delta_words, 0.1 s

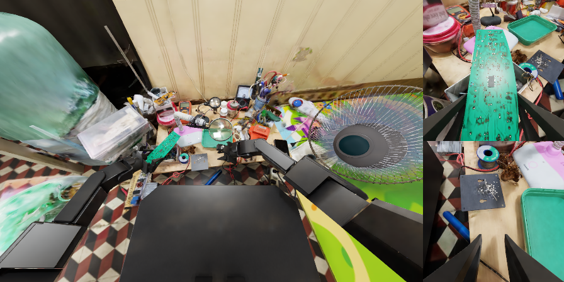R 42 597 250, -67 73 11, 4 -10 99, 33. L -282 559 237, 48 58 66, 81 0 -59, 72. Base. Camera 646, 0 87 50, 100 0 0

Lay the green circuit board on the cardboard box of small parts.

R left 3 up 4 away 19 tipaway 0 close 5 L left 4 down 7 away 3 tipaway 0 close 14 B500500500
